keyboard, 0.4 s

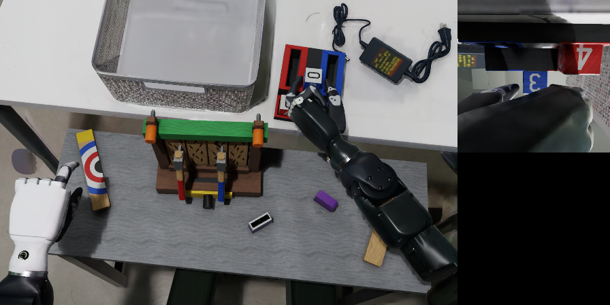R 155 811 450, 14 26 96, -99 1 14, 38, tips -29 82 168, -31 141 177, -32 98 117, -51 101 113, -69 103 108. L -253 799 261, 18 66 73, 2 -74 67, 40, tips -12 92 170, -14 149 179, 0 104 118, 20 108 119, 38 109 119. Camera 875, 0 93 36, 100 0 0

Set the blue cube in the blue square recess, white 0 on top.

R> d2 f4 w2 z3 L> z5
